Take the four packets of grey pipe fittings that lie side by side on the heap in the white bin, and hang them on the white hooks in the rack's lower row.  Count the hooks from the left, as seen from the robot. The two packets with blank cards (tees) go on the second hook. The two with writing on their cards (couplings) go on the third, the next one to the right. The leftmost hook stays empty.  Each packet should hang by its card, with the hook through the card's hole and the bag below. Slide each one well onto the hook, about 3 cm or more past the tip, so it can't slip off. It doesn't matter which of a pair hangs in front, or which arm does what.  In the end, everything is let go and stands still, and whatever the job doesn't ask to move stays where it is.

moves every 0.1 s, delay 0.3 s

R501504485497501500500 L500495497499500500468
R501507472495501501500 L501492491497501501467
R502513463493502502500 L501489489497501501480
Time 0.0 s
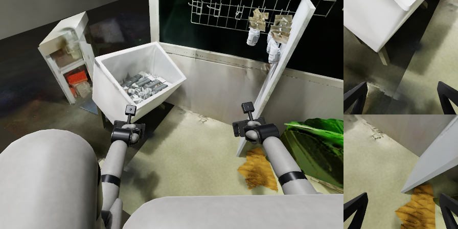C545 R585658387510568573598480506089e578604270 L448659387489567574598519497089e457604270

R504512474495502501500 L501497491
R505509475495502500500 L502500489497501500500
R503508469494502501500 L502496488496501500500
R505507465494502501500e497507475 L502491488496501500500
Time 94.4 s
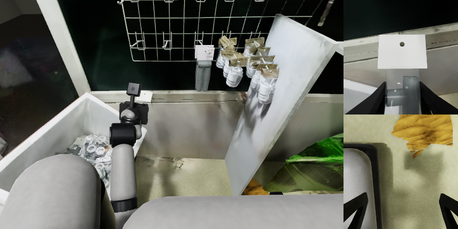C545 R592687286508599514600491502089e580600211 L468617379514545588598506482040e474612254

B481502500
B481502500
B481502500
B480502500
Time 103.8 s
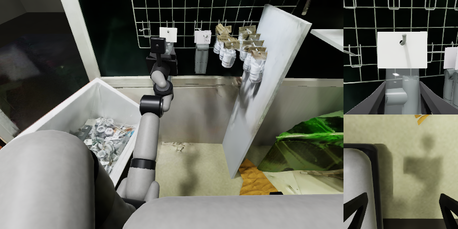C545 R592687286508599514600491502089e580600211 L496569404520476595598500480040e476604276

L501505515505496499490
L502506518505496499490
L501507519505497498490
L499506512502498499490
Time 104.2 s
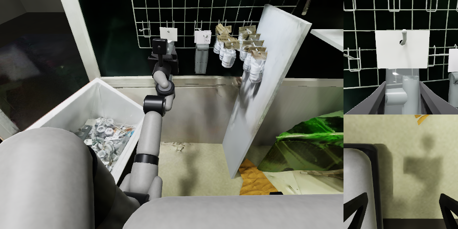C545 R592687286508599514600491502089e580600211 L496569409518470594598501482040e478603279

L500505510501498499490
L500505512
L500506513501498500490
L500504507
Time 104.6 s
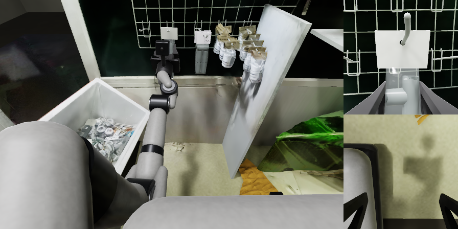C545 R592687286508599514600491502089e580600211 L497570415514464592599501485040e481599285

L500503505
L500503506501499499490
L499504508
L500504508
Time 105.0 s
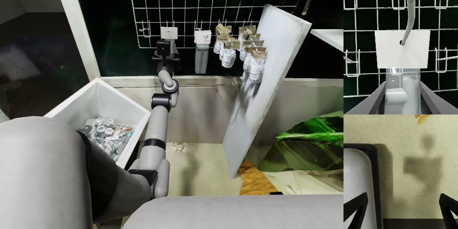C545 R592687286508599514600491502089e580600211 L497571418513462592599501487040e482596289

L500504507501499500490
L500503505
L500503503
L500502501
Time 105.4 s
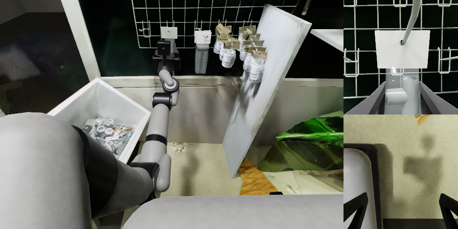C545 R592687286508599514600491502089e580600211 L497572421512461591599501488040e483593292

L499502500
L499503500
L499502500
L499502500
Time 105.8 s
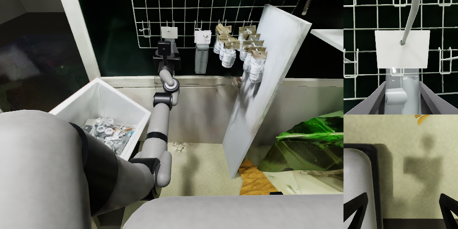C545 R592687286508599514600491502089e580600211 L497572422512460591599501488040e484592294

L499502500
L500501500500500500517
L500501500500500500517
L500502500499500500516
L499501500500500500505
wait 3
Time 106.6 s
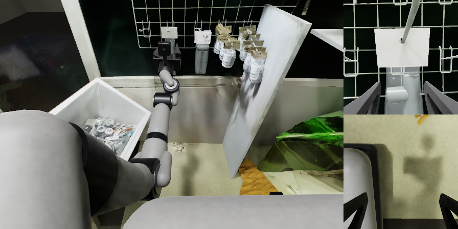C545 R592687286508599514600491502089e580600211 L497573422511460591599501488055e484592294

L497503485499500500500
L494505471
L495509467498500501500
L489523475492499502500
